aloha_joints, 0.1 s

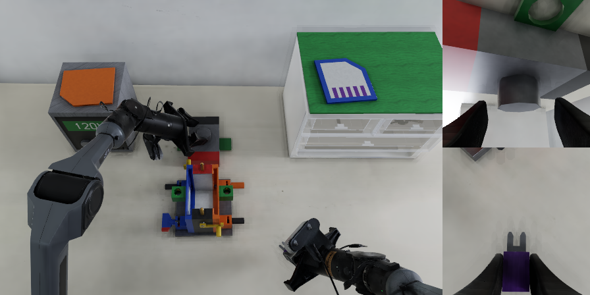R joints 18 83 -15 -75 -19 51, 210 -157 51, 36 44 -82, 72 -69 -5, 20. L joints -12 136 -102 -54 47 -90, 515 72 73, 28 -64 -71, 91 40 0, 55. Camera 4 4 865, 51 0 -86, 1 -100 0
[-0.204, 2.372, -1.787, -0.940, 0.824, -1.576, 0.55, 0.320, 1.445, -0.253, -1.301, -0.331, 0.891, 0.20]

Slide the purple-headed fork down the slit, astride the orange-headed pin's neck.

[-0.204, 2.372, -1.787, -0.940, 0.824, -1.576, 0.56, 0.428, 1.451, -0.316, -1.143, -0.209, 1.056, 0.00]
